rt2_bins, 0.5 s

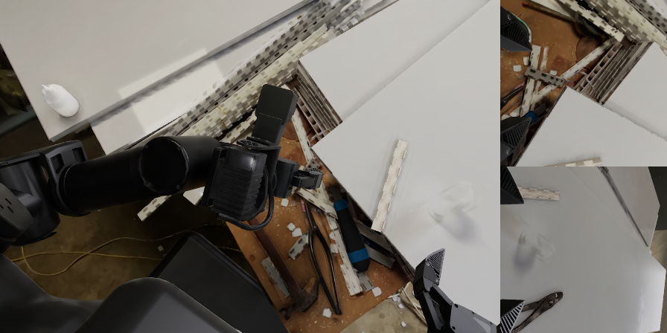R 379 -239 313, 81 9 -57, 14 -99 4, 103. L 351 71 209, 44 -11 -89, 28 -93 25, 80. Camera 169 23 943, 18 15 -97, 63 -78 0

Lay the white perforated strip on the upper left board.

0 128 128 128 128 128 128 0 153 79 130 128 147 125 88
